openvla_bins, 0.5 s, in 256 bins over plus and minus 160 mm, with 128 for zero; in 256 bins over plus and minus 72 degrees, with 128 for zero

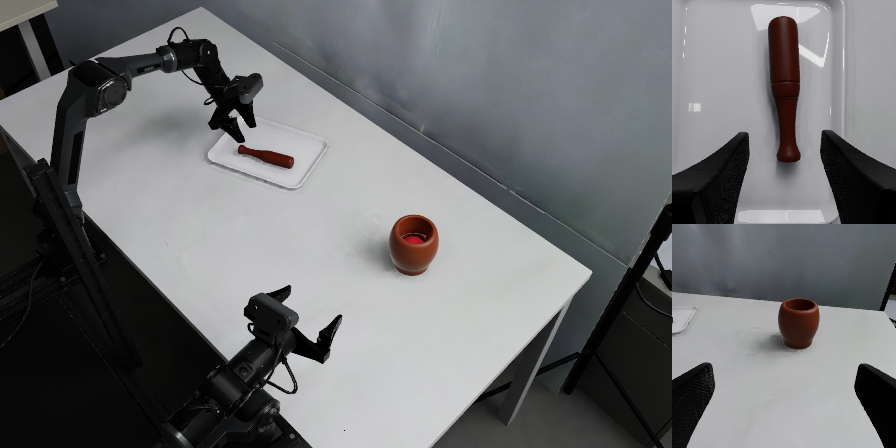R -44 143 1128, 55 -49 68, 83 43 -36, 100. L -217 -224 1567, 38 73 56, -40 68 -61, 51. Camera 1132, 0 -65 -76

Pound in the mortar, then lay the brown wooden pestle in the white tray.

128 128 128 128 128 128 255 128 128 128 128 128 128 131
